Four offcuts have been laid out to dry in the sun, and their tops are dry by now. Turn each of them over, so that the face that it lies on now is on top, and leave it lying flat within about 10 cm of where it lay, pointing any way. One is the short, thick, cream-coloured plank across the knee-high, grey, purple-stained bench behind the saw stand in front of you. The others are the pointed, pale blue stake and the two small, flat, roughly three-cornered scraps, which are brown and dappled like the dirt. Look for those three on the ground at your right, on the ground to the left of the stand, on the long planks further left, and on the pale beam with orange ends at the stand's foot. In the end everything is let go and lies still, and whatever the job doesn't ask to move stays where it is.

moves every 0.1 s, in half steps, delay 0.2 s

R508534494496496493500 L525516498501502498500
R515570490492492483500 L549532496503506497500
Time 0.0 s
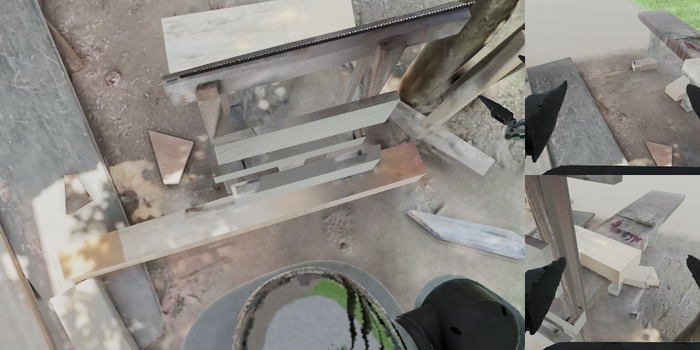C576 R595692340433527569571498570093e642711206 L376691285501527596600501499092e421703140

R527606482489490479500e509438473 L578548496503510495500e544488466
R533624478488488476500e509436473 L592556495504512493500e551480462
R541638471486488476500 L604560496502512492500
R539632471487488478500 L608558497502512492500
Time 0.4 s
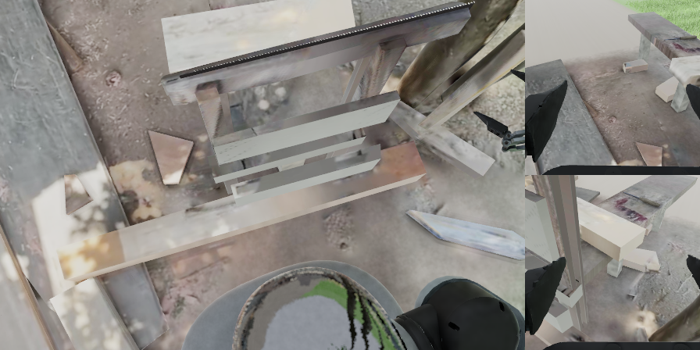C576 R600711336433541562565491575093e643704203 L389699284507524597600498493092e429703135

R541632469487490478500 L612552498504516493500
R542630468487490478500 L610552500504516491500
R540628465487490478500 L609548502503516490500
R541628463487490478500 L613546503500518492500
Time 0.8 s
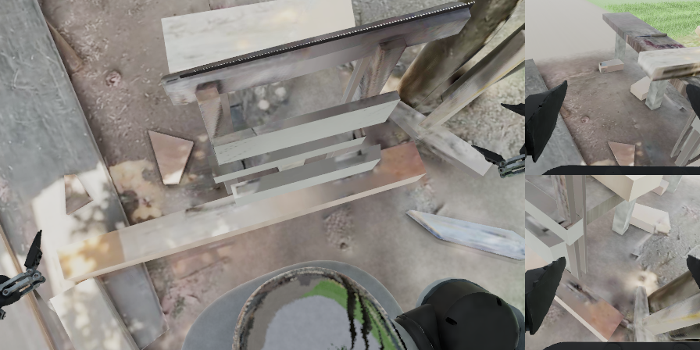C576 R608737330437557553556486581093e643698201 L411710284518520596598493484092e437703131

R543628462487490478500 L615540503502518492500
R545628462487492478500 L615538503503518490500
R545626462487492478500 L615536503501520490500
R543626462485492477500 L614534505500520492500
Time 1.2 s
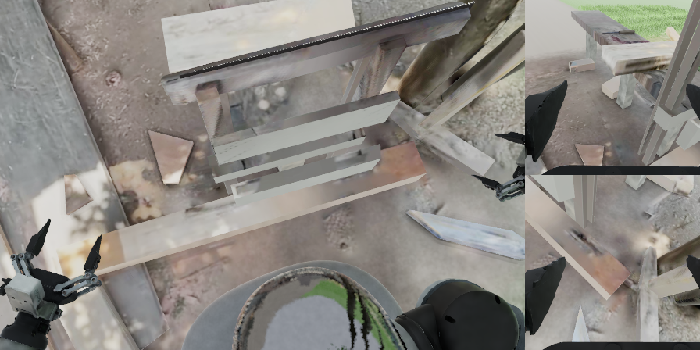C576 R617763323445571544548484586093e645695203 L433718284530518594595488471092e440702129

R546624460483492477500 L616532508500522492500
R546624458484490475500 L618530508498524491500
R549624457484490473500 L615526510498524493500
R547624456482490473500 L615524510498524493500
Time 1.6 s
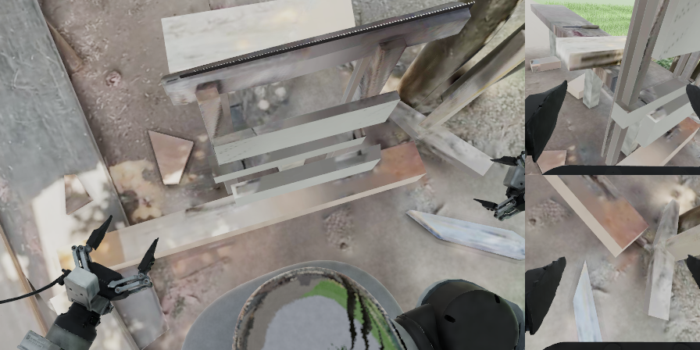C576 R627789315456584533539485591093e648693208 L456725286545516588589482457092e435701132

R547624456479492472500 L616522508498524493500
R546622458477492469500 L616522508498524493500
R549622457476490465500 L606520507498522493500
R549620457475490462500 L595518507497522495500
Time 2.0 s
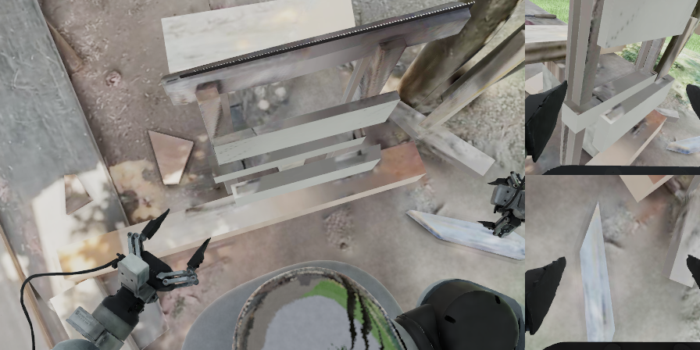C576 R637814307475595518530491595093e652693219 L479730288560515579580478444092e421702141

R539600463478492467500 L573514507497518497500
R532582471480492472500 L552510506497512497500
R519544484490496485500 L526508503499506498500
R505512497 L508504500
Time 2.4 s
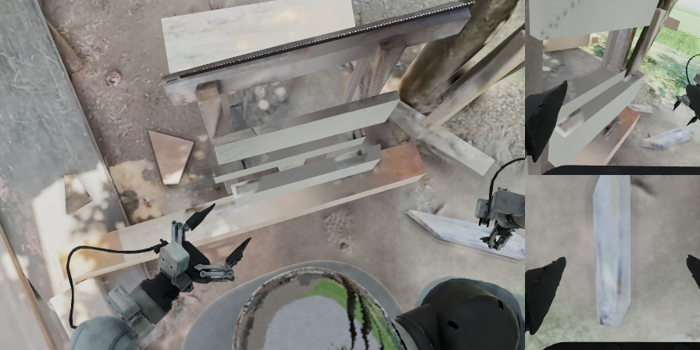C576 R646835299498600501524500597093e655695232 L495733289569515570571474435092e409705153

hold
hold
hold
R509530498
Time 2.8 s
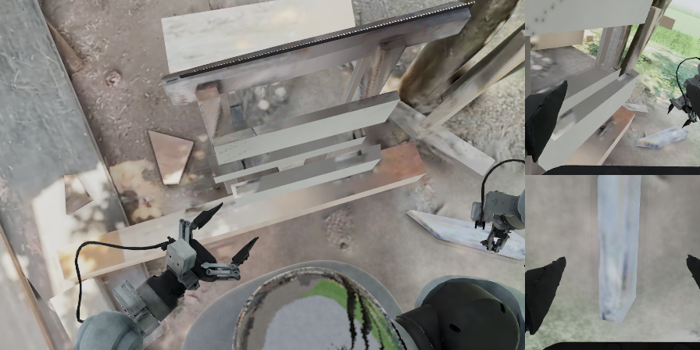C576 R647837298500600500523500597093e655698237 L496734289570515570571474434092e408707155

R514560495
R528580489
R537586487
R535578486
R525570490
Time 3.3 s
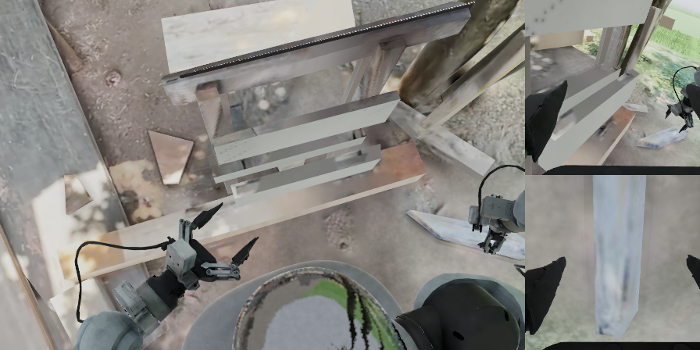C576 R651851298500600500522500597093e653706239 L496734289570515570571474434092e408707155

R513558497
R505550497
R501540498
R500536500
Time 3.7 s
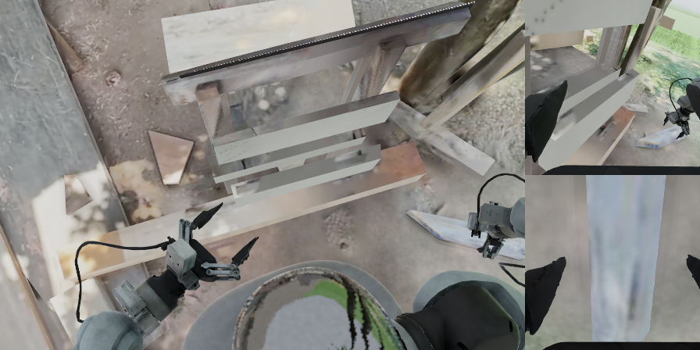C576 R654863296500600500523500597093e649716241 L496734289570515570571474434092e408707155

R502530501
R500524500
R501518498
R499516498
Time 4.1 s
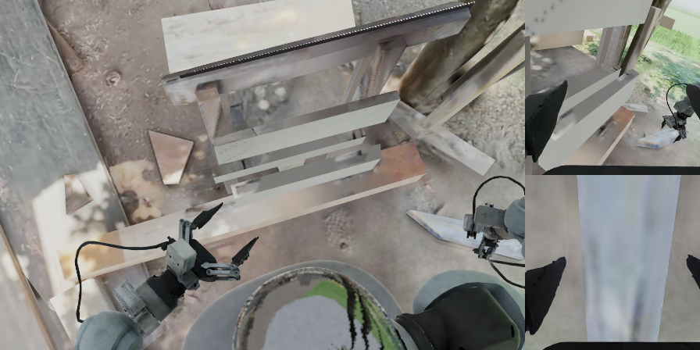C576 R654869296500600500523500597093e646721242 L496734289570515570571474434092e408707155

R501512498
R500510500
R500506500500500500460
R498504499500500500460
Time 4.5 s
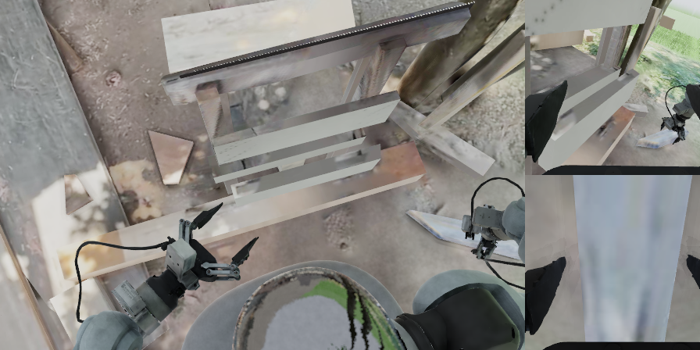C576 R654871296500600500523500597093e645724242 L496734289570515570571474434092e408707155

R498502499500500500460
R498500499500500500460
R500500500500500500460
R500500500500500500460
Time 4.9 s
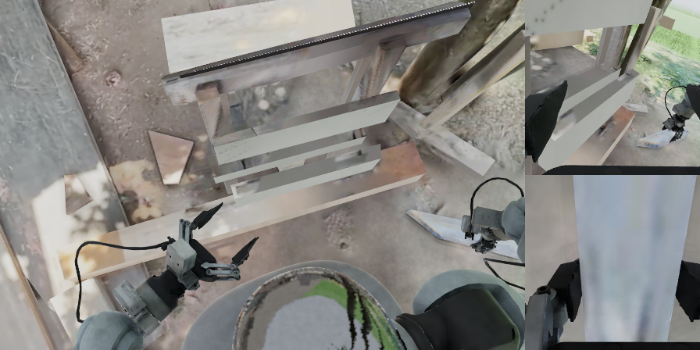C576 R654872296500600500523500597059e645724242 L496734289570515570571474434092e408707155

R500500500500500500460
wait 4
R500488500 L514502504496504501489
R500476500 L525502507491508502489
R505446505 L537502508489510503491
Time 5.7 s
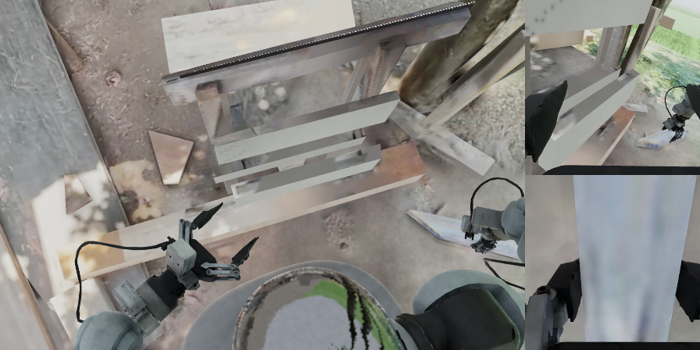C576 R653871296500600499523501597059e646722242 L497734290571516569570473434090e407708157

R510422515502496501490 L546504508487512503500
R508402525514476502490 L557502511485516502500
R504390530524460502490 L562502514485516502500
R487386527527452501490 L575504515484516500500
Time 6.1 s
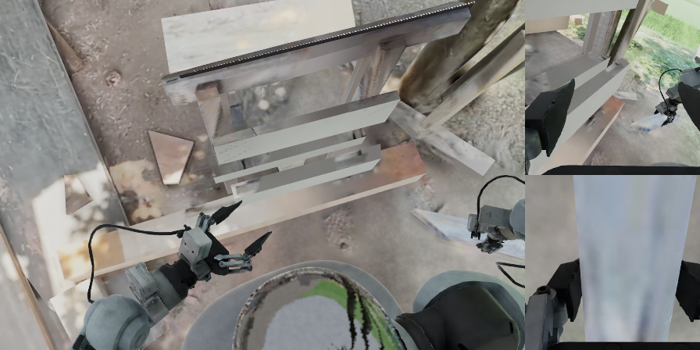C576 R655858297499600504518497598059e651710239 L506736291576525560565468431082e407718167

R473386526527448499490 L586508512480516499500e515586609
R446382525527444499490 L588508511482514499500e509564614
R436378524528444497490 L585512508483514502500
R421378525530444497490 L588516503480512499500
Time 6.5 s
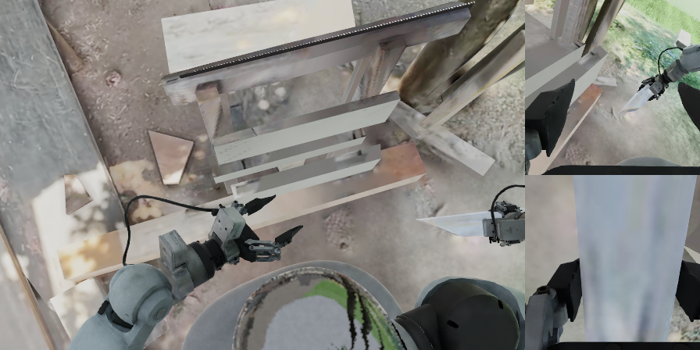C576 R652836302496597522481477596059e656688233 L522738294582532548558459430082e409734186

R417380524528444495490 L593522502480512497500e497512623
R412384520527446493490 L598530497481510495500
R407386523527446491490 L598536497481508495500
R402390520528444489490e468472417 L597544492479508492500e546534568
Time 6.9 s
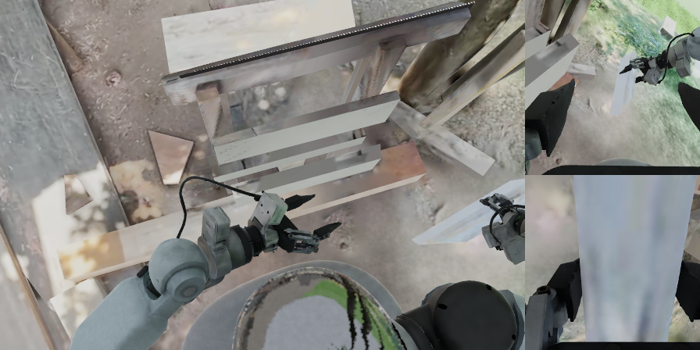C576 R638812306489592538444463574059e654673221 L541742295586536537551448432082e411741208

R400390517528442487490e462484409 L591552493482506491500e542526559
R400390519531444485490 L585562491484506490500
R396388518534440482490 L583568491485506488500
R397396508532440480490e461476438 L576574495485504486500
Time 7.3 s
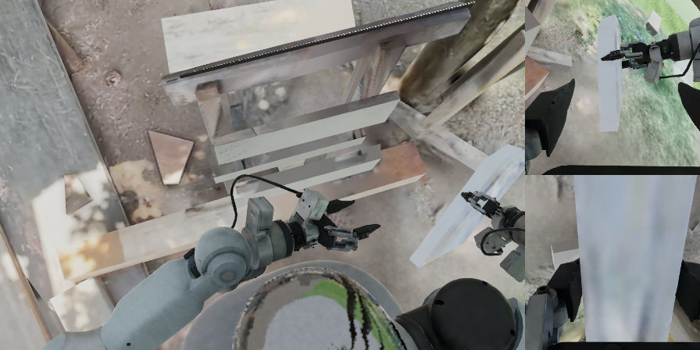C576 R620791309481585549415460536059e648666207 L560751293590533528544436437082e421748220

R401400505531440477490e458488433 L569578496486504484500e528512526
R417414507528450480490 L552570497489502487500e515502529
R433430505525458484490 L538564498492502490500
R465462501515478491490e480502472 L521534499496502493500
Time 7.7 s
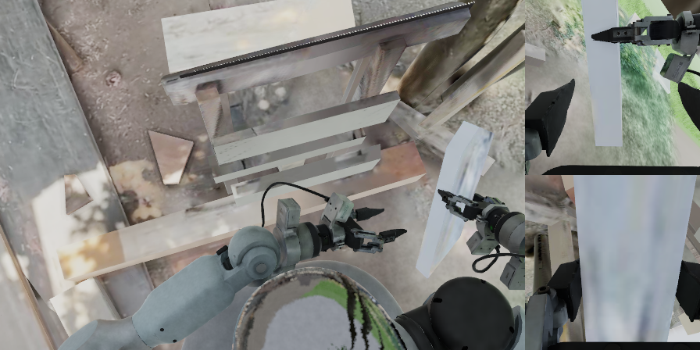C576 R602773310472578556404473489059e641661197 L574764292594525523534426441082e428752223

R484484504504494499490e489516479 L506518500
R496494507
R497494505
R497494505
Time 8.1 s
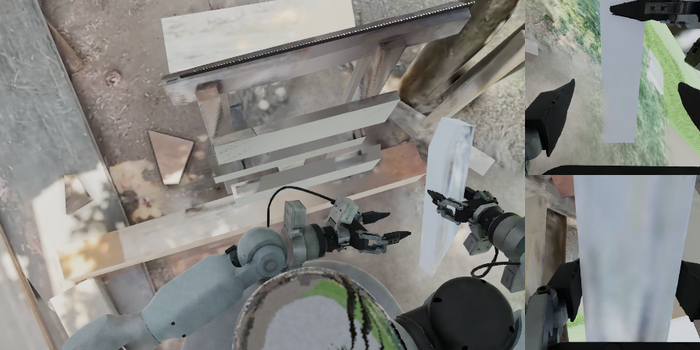C576 R598769309469576557405478479059e638660193 L577768292595522522531424442082e430753225

R497494505
R497496505
R497496503
R498498501
hold
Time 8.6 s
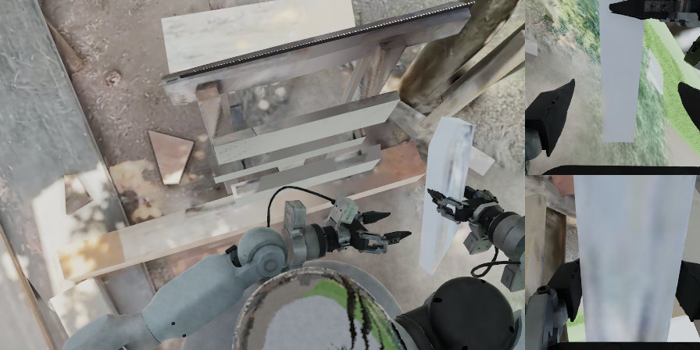C576 R598768310469576557405478479059e638660193 L577768292595522522531424442082e430753225

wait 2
L519504505
L536508512
L551514511
L555520512
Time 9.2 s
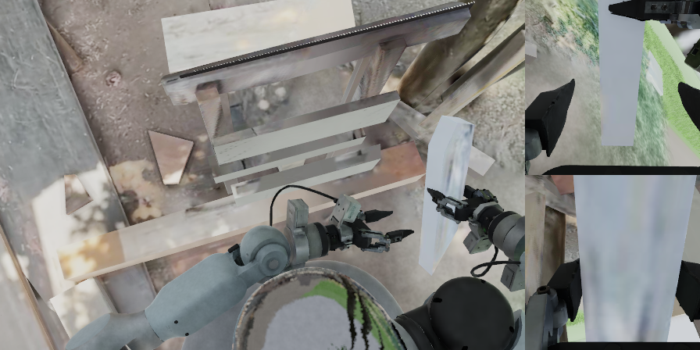C576 R598768310469576557405478478059e638660193 L581768293595521522530424442082e433754227

L549518509e535506534
L541518509e526500534
L533516509
L530512506
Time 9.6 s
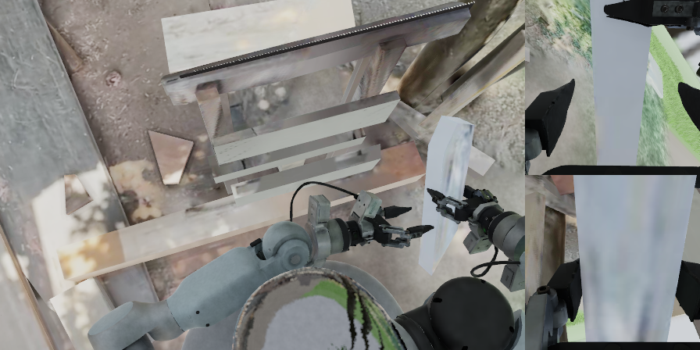C576 R598768310469576557405478478059e638660193 L591771296595522522531424442082e441756232

L522510504
L518510503
L516510502
L514508502e506496518
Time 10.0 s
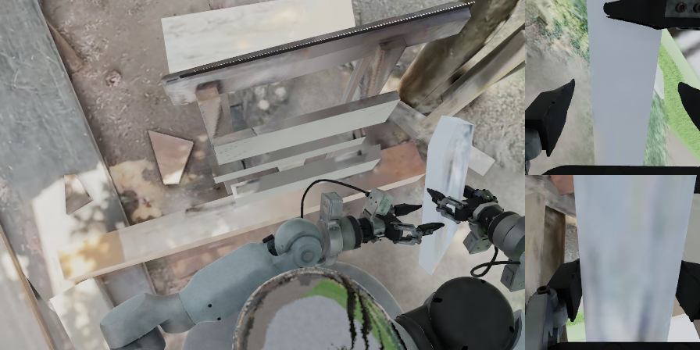C576 R598768310469576557405478478059e638660193 L596772297595522522530424442082e445757236

L510506501e501494519
L506506502
L504504499499500502460
L502504499499500502460
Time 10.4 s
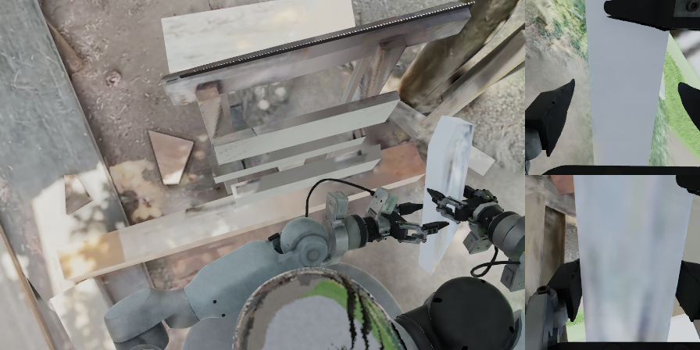C576 R598768310469576557405478478059e638660193 L598773298595522522531424442082e446756238

L501502496500500500460
L501502496500500500460
L501502498500500500460
L499502498499502502460
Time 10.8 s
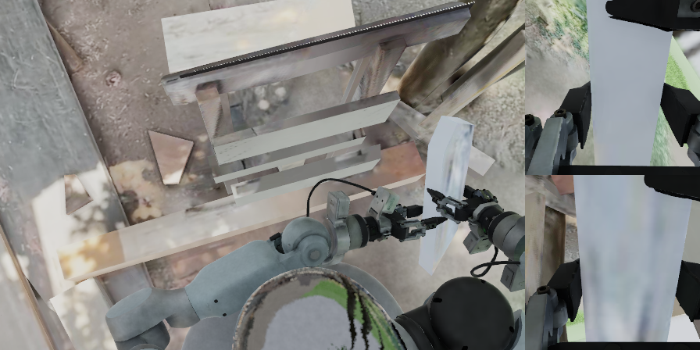C576 R598768310469576557405478478059e638660193 L598773298595522522531424443050e447756238

L499502498499502502460
hold
hold
hold
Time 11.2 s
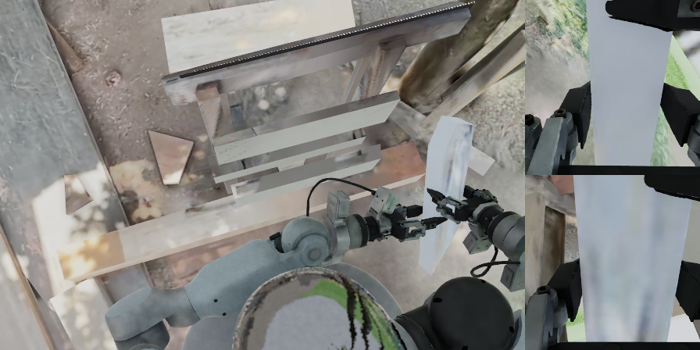C576 R598768310469576557405478478059e638660193 L598773298595523522531424443050e447756238

hold
R499500502500500500533
R499500502500500500533
R500500500500500500530
R503504497498500499513 L505478505502498494490
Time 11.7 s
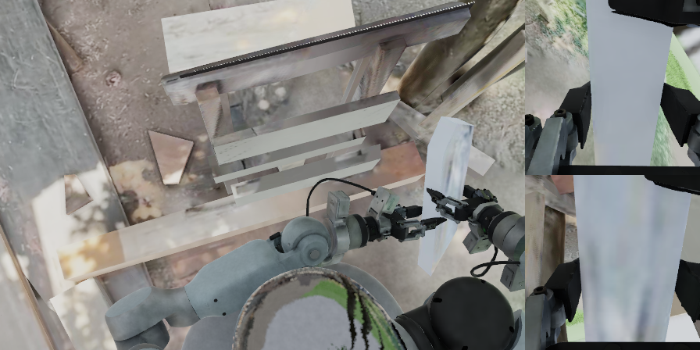C576 R597767310469575558405477478078e638660193 L598776297594525521533425443050e447756238

R505504497 L505478505502498494490
R505502497 L504486501
L502494501
L501496502
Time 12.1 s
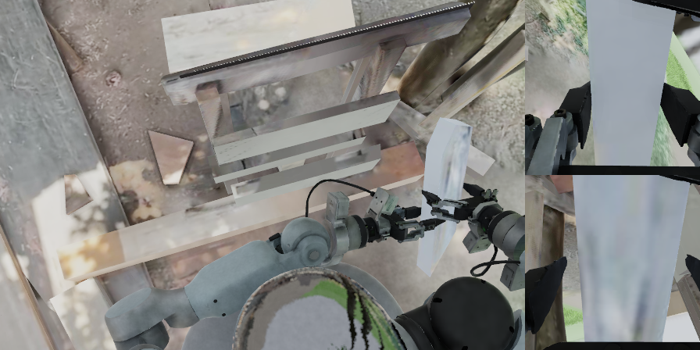C576 R597768310469576558405477478091e638660193 L598774297595523522532424443050e447756238

R511476480
R523450461
R567452464e429480432
R601464477e448506447
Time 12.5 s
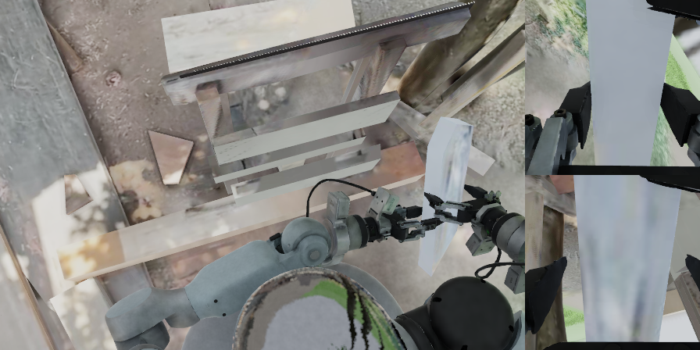C576 R599763306468576557405477478091e634658190 L598773297595523522531424443050e447756238

R632492508503504497500
R638520524
R617528520497502497500e539546523 L500500500525506507490
R595526508493502496500e527548515 L500500500549512511490e482478537
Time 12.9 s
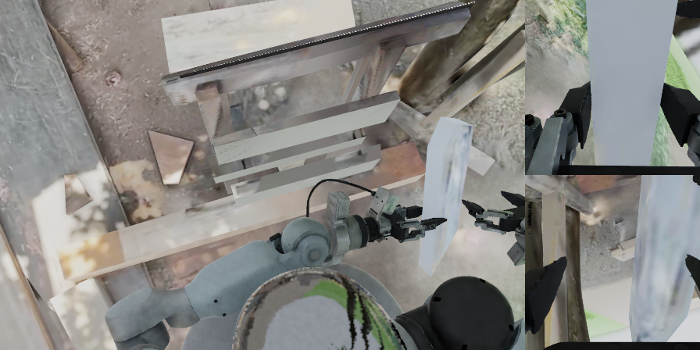C576 R620761305468576557405477477091e629658184 L598773297595523522531424443050e446755239

R550514499492500498500 L499502498562516514490
R520510487490498497500 L497508497570516518490
R505508481488496497500e499516496 L496510499573516519490
R503510480488498497500e498520493 L498506499573518519490
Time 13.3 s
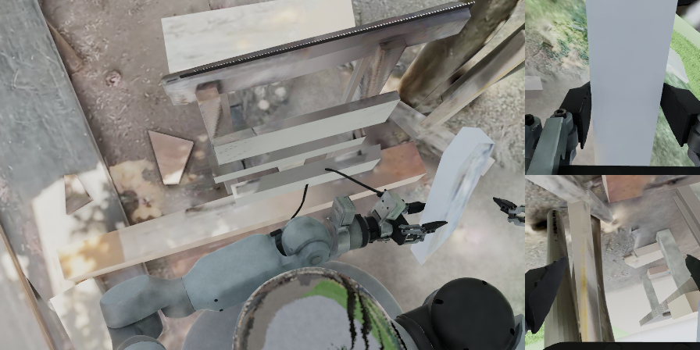C576 R632765305469580552405478479091e634663187 L599773297595522522530459414050e443751246

R504504486492498498500 L498504499573518519490e492478529
R503508480488498497500 L499502504574518517490e494482521
R503510480488498497500 L499500504573516515490
R503508482488496497500e504498507 L498500508575516515490
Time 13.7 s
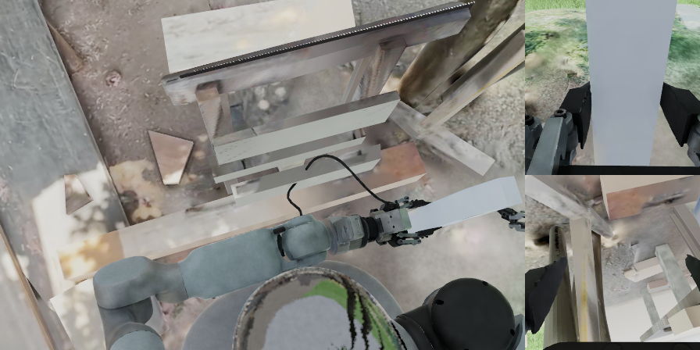C576 R633767300470585544405477479091e635664188 L599773296595523521518515403050e441745255

R501510480488496497500e506498508 L497502505574516517490
R502508484490496497500 L498500508574514517490e496480522
R503510480488496497500 L498496506575514515490e499488512
R503510480488498497500 L501494504573516513490
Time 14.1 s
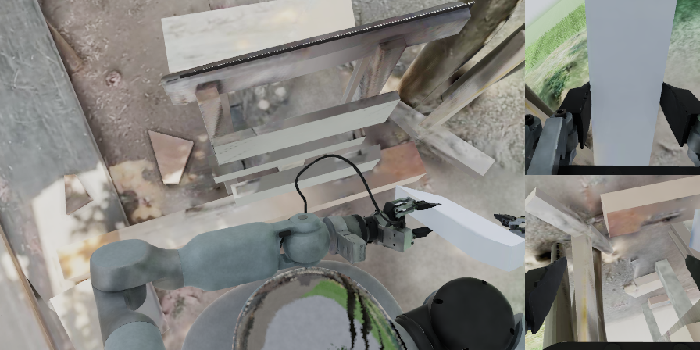C576 R633769296471588537405478478091e636662190 L598774297595524521500566424050e440739262

R501510480488498497500 L500492508573516513490
R503510480488496497500 L497494510575516514490e501478521
R503510482488496497500 L497496510575516514490e499486512
R503510480488496497500 L497496510573514513490
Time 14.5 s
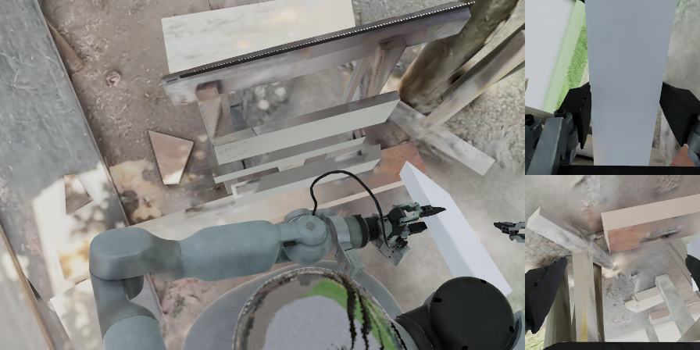C576 R634771292472592529405478478091e637659192 L599774296595524520483594471050e440734267

R467500475490498497500 L499492512561512510490
R429490471490498497500e482490481 L498490506550510507490
R390478471 L500490506529504501490e496510491
R375472473 L501490504509500498490e495528474
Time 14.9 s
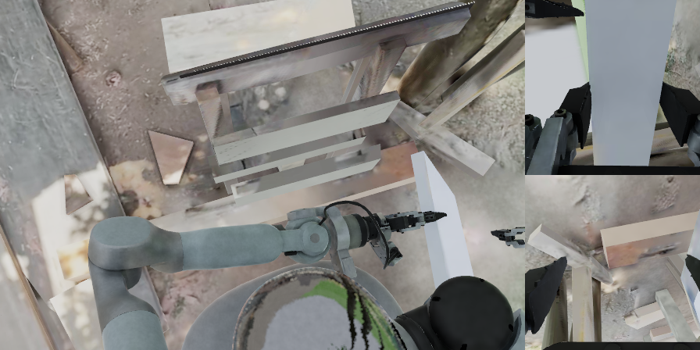C576 R628771287474594521405478479091e636656192 L598775297595524521472595517050e441731270

R386472476e463466474 L500488508
R405478475 L497486512
R448488486 L497488510
R481496495 L498488508e497510489
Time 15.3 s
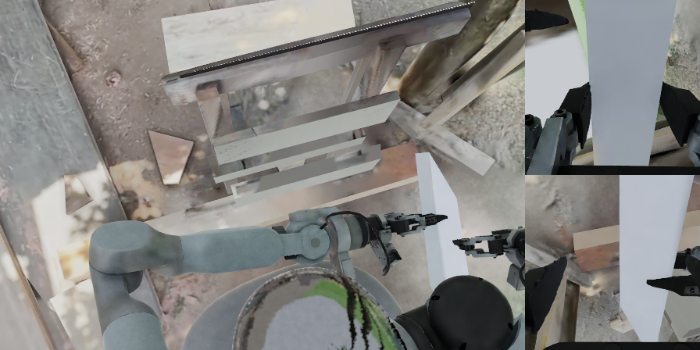C576 R607766282473594521405478479091e631653188 L598775297595525521471594520050e440732268

L500492506e498510491
L499496504
hold
hold
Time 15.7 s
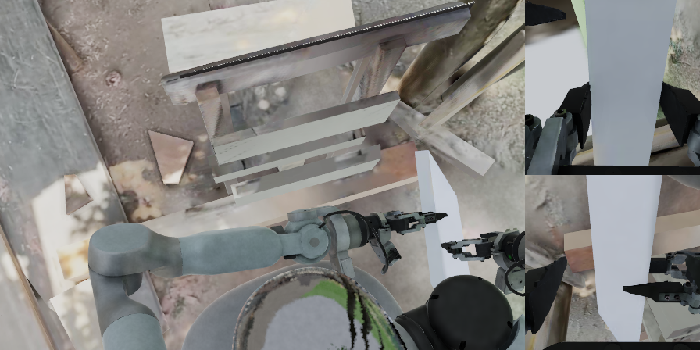C576 R604766282473594520405477478091e630651187 L598773297595523522473594521050e440733267

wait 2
R496512501
R493524502498498499500
R484536506496498501500
R483542508496498499500
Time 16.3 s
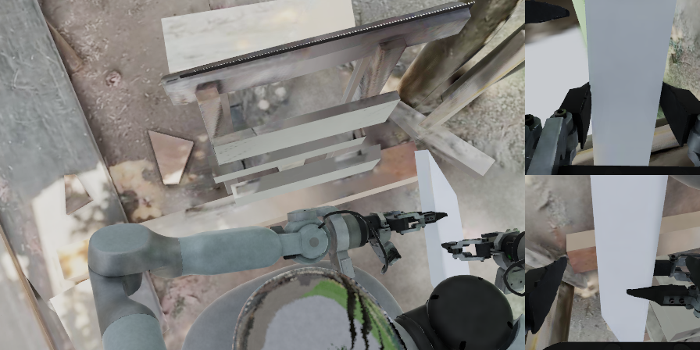C576 R604768282474595520405478478091e632652189 L598773297595523522473594521050e440733267

R482546506
R481546508e535514540
R485540509e531508539
R489534501
